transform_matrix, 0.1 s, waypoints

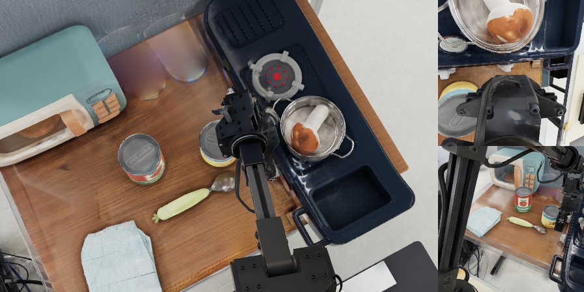R 303 -123 65, -40 -8 -91, -92 -2 40, 38. Camera 160 19 992, 21 -10 -97, -44 -90 0
matrix: 0.051 -0.916 -0.398 0.303 -0.997 -0.022 -0.076 -0.123 0.061 0.401 -0.914 0.065; gripper: 0.038

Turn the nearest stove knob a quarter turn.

matrix: 0.054 -0.905 -0.422 0.305 -0.996 -0.020 -0.084 -0.130 0.067 0.425 -0.902 0.058
